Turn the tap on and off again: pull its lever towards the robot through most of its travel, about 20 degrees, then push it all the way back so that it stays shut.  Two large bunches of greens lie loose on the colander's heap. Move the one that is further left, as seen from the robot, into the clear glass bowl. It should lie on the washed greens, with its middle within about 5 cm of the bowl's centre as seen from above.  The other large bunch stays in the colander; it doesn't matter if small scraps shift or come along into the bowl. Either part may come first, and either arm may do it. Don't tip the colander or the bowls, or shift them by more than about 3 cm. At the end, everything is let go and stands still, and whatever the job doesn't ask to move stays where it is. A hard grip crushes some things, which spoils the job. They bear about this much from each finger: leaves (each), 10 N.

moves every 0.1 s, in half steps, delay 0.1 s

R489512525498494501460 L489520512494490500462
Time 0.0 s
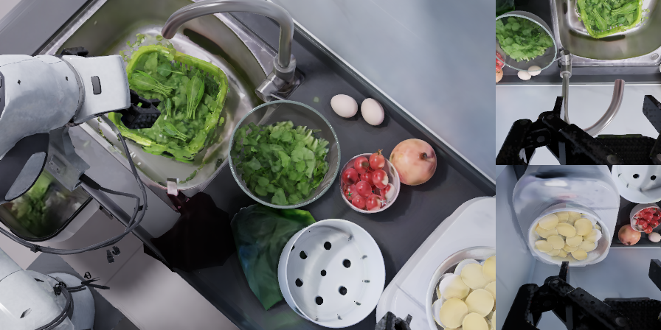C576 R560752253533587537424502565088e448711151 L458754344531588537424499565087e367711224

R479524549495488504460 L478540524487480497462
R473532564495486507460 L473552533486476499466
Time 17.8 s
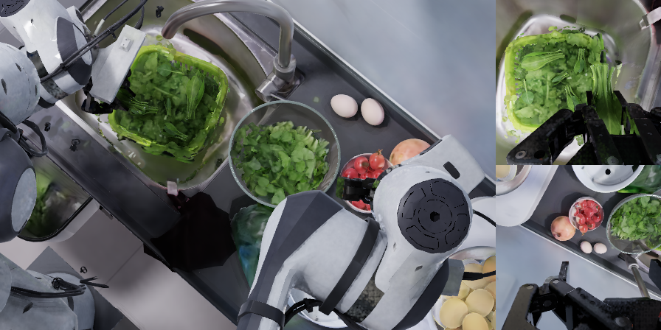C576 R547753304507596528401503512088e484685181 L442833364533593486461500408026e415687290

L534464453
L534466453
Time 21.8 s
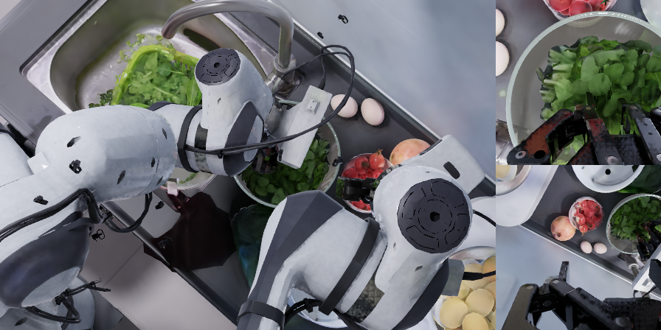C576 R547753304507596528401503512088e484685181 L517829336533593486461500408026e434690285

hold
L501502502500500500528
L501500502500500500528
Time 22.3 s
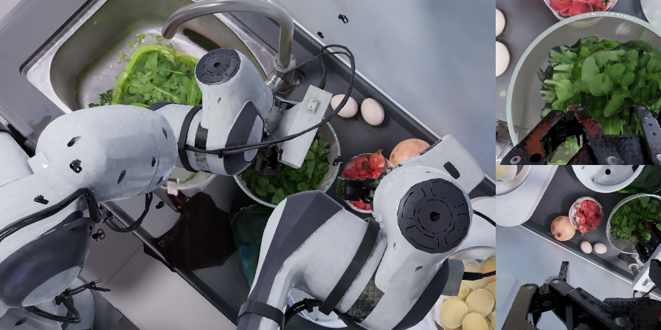C576 R547753304507596528401503512088e484685181 L517829336533593486461500408044e434690286

L500478500500500500505
L500456500
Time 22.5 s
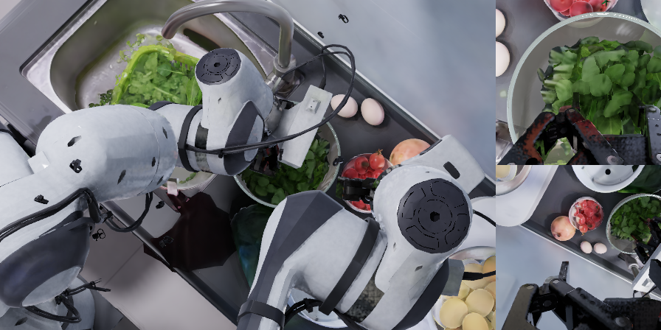C576 R547753304507596528401503512088e484685181 L517828336533593486461500408055e434690285

L492434491500500500532
L480432483498500501532
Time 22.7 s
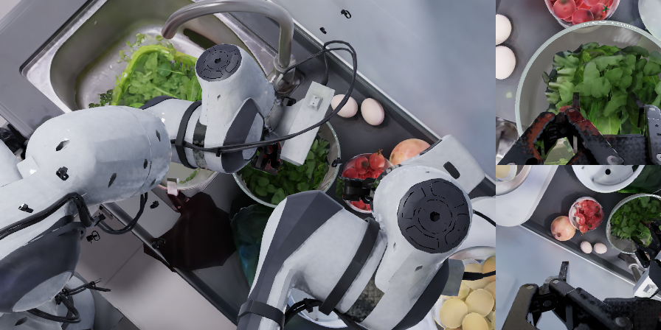C576 R547753304507596528401503512088e484685181 L518823336533593486461501408056e431688283

L468432472498500501529
L465430464500500500519
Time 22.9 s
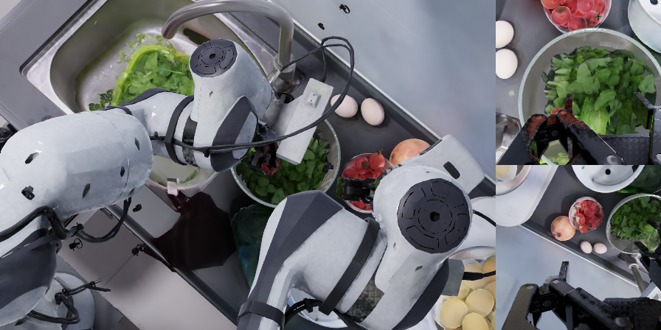C576 R547753304507596528401503512088e484685181 L516816334534593486461500408072e425686279

L461428463501500502510
L462430461
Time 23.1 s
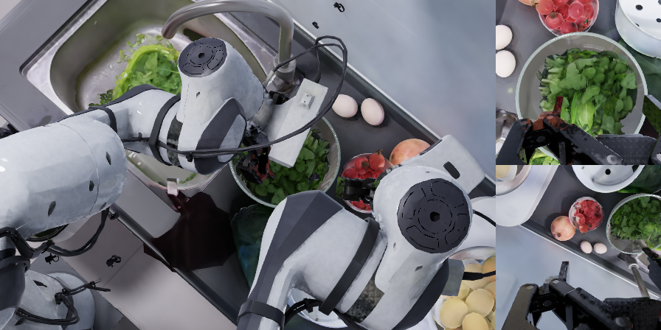C576 R547753304507596528401503512088e484685181 L513808330534593486460501408087e417684273

L476458478
L491490492
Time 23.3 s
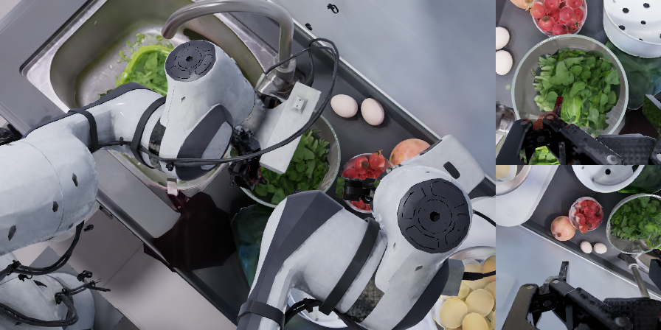C576 R547753304507596528401503512088e484685181 L510801327534593486460501408087e411684268

L498510501
L501504502
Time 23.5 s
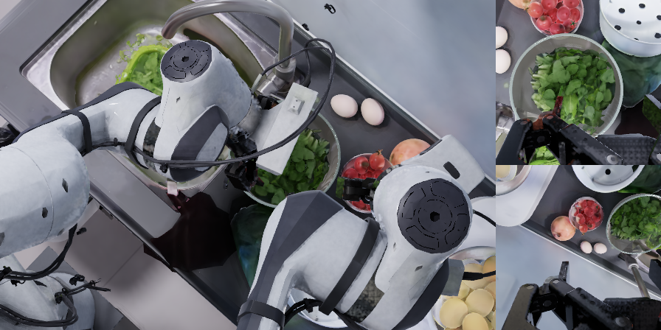C576 R547753304507596528401503512088e484685181 L509801327533593486460500408087e409684267

L500496500
hold
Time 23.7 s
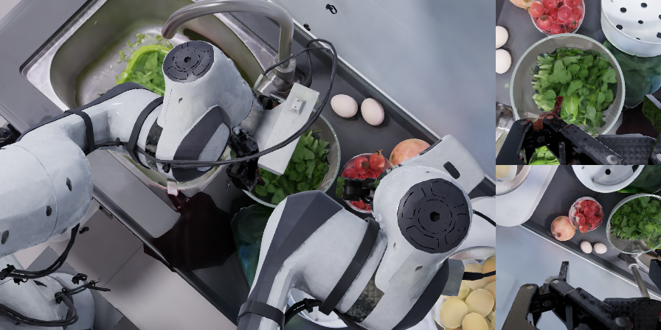C576 R547753304507596528401503512088e484685181 L509801327533593486460501408087e410684267

hold
hold
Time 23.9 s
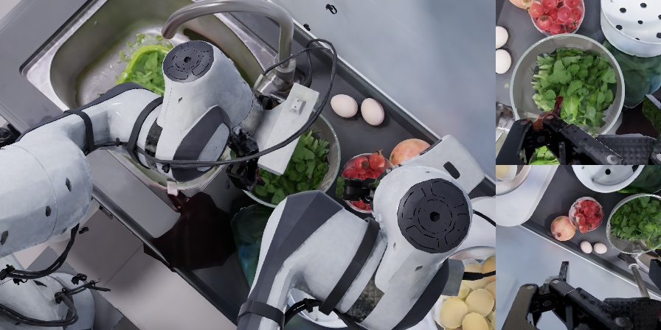C576 R547753304507596528401503512088e484685181 L509801327533593486460500408087e410684267

hold
hold
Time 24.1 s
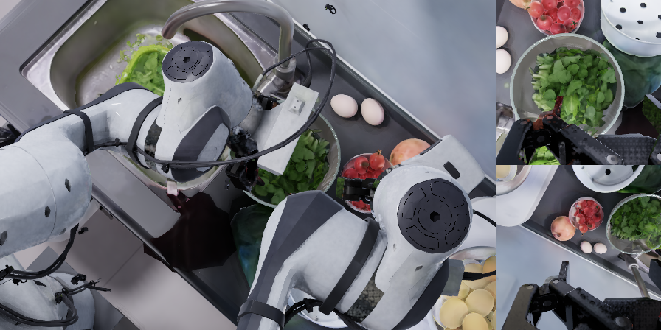C576 R547753304507596528401503512088e484685181 L509801327533593486460500408087e410684267

hold
hold
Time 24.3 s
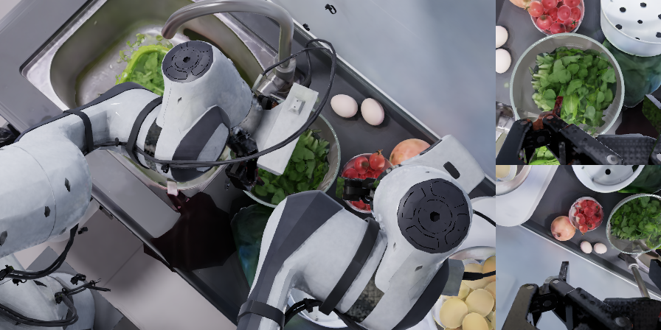C576 R547753304507596528401503512088e484685181 L509801327533593486460500408087e410684267

hold
hold
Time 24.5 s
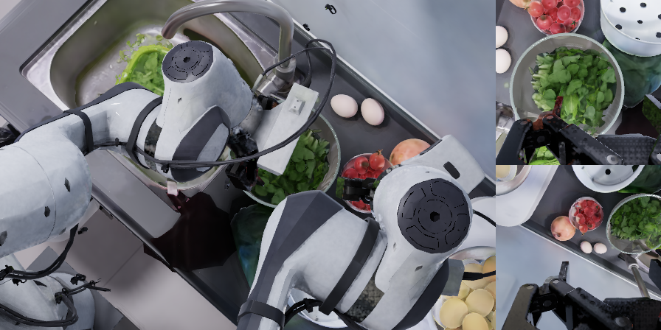C576 R547753304507596528401503512088e484685181 L509801327533593486460500408087e410684267

hold
hold
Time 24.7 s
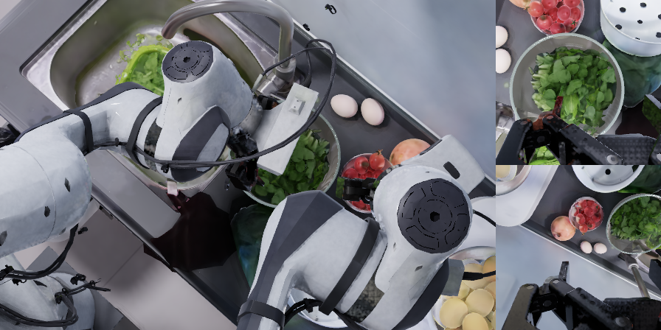C576 R547753304507596528401503512088e484685181 L509801327533593486460500408087e410684267

hold
hold
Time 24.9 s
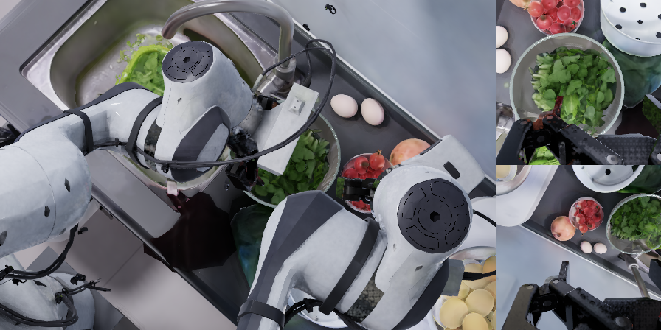C576 R547753304507596528401503512088e484685181 L509801327533593486460500408087e410684267

done
